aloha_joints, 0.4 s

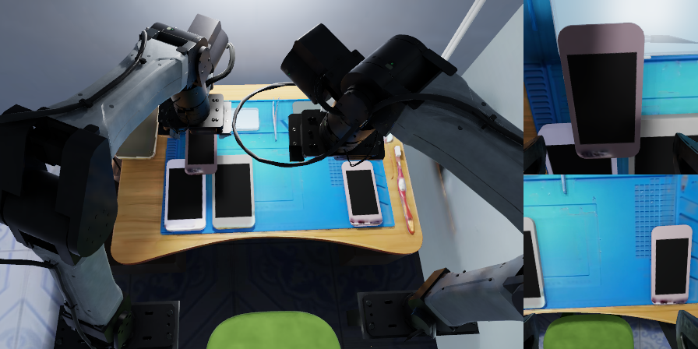R joints 41 90 88 -79 8 41, 246 -91 191, 21 -1 -98, -1 -100 0, 86. L joints -23 111 87 -64 -1 -22, 341 124 75, 4 0 -100, -2 -100 0, 81. Camera -10 40 723, 37 -5 -93, -4 -100 3
[-0.408, 1.937, 1.524, -1.126, -0.014, -0.389, 0.82, 0.711, 1.565, 1.531, -1.377, 0.145, 0.709, 0.88]

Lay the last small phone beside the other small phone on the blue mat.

[-0.407, 1.952, 1.460, -1.048, -0.022, -0.387, 0.81, 0.711, 1.565, 1.531, -1.377, 0.145, 0.709, 0.87]
